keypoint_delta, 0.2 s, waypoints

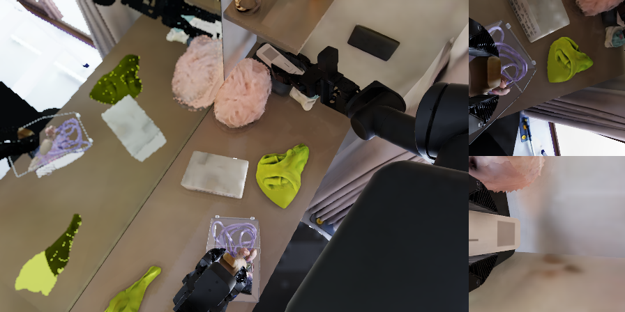R 142 843 603, -65 32 69, 73 0 68, 51. L -10 745 14, 41 76 50, 75 3 -66, 46. Camera 909, 0 94 33, 100 0 0

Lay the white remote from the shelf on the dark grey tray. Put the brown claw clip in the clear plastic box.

R498510502519499519481499483 L504500482479500515527502476
